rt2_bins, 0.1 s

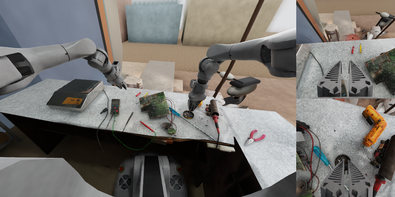R 354 -286 50, 10 -1 -99, 8 -100 2, 12. L 485 214 149, 56 -15 -82, -26 -97 0, 31. Base. Camera -232 25 573, 81 0 -59, 0 -100 1

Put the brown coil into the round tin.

0 130 130 124 128 126 128 240 128 128 128 128 128 128 186 128 128 128
